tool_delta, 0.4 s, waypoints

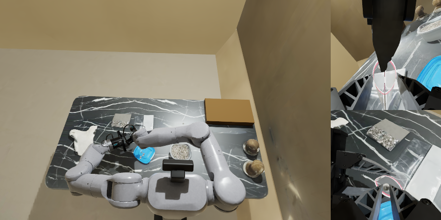R -205 1184 559, -32 83 46, 82 0 57, 9. L -211 1213 572, 85 17 49, 35 51 -79, 33. Camera 1305, 0 84 54, 100 0 0

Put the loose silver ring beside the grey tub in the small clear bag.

R501499500500500500514 L500500500500500500487
